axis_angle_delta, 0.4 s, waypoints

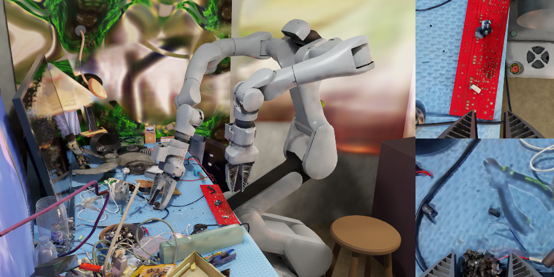R 621 148 21, 43 18 -88, 39 -92 0, 51. L 395 339 131, 1 -17 -98, -100 -4 0, 27. Camera 965 1626 817, -32 -88 -34, -94 34 0

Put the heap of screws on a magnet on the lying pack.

right position: 0.0 0.0 0.0; gripper: 0.0
left position: 0.0 0.0 0.1; rotation: -0.58 0.50 -0.64 0.4; gripper: 2.8
